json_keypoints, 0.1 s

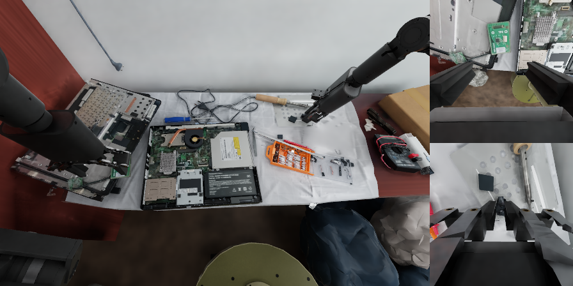R 623 -185 28, 19 7 -98, 85 -51 13, 15. L 404 423 131, -1 1 -100, 1 -100 -1, 78. Camera 240 184 555, 48 -5 -88, -6 -100 2
{"right": {"points": [599.5, -194.1, 145.7, 608.3, -176.4, 26.1, 637.6, -194.1, 30.6]}, "left": {"points": [405.7, 421.8, 251.0, 404.4, 374.0, 130.6, 403.7, 471.6, 131.4]}}

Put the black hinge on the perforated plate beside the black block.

{"right": {"points": [599.4, -194.1, 144.8, 598.9, -170.7, 23.8, 646.5, -199.5, 31.1]}, "left": {"points": [405.6, 422.0, 251.0, 404.4, 374.0, 130.7, 403.7, 471.6, 131.3]}}
